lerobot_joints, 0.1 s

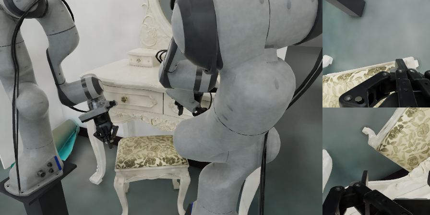R joints 19 -40 15 -170 19 145 39, 308 -168 659, 20 17 -96, 37 90 24, 88. L joints -26 -7 0 -170 -64 142 18, 207 167 503, -27 -48 -84, -30 87 -40, 0. Camera -506 -416 1098, 83 38 -41, 41 -91 0
{"right_j1.pos": 18.9, "right_j2.pos": -39.8, "right_j3.pos": 14.6, "right_j4.pos": -170.2, "right_j5.pos": 19.3, "right_j6.pos": 144.8, "right_j7.pos": 39.3, "right_grip.pos": 100, "left_j1.pos": -25.9, "left_j2.pos": -6.6, "left_j3.pos": 0.2, "left_j4.pos": -169.7, "left_j5.pos": -64.4, "left_j6.pos": 142.3, "left_j7.pos": 18.3, "left_grip.pos": 0}

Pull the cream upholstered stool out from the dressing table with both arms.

{"right_j1.pos": 18.2, "right_j2.pos": -18.6, "right_j3.pos": 16.5, "right_j4.pos": -168.5, "right_j5.pos": 24.7, "right_j6.pos": 154.0, "right_j7.pos": 46.5, "right_grip.pos": 100, "left_j1.pos": -25.2, "left_j2.pos": 5.4, "left_j3.pos": 2.2, "left_j4.pos": -166.5, "left_j5.pos": -78.8, "left_j6.pos": 144.7, "left_j7.pos": 17.4, "left_grip.pos": 1}
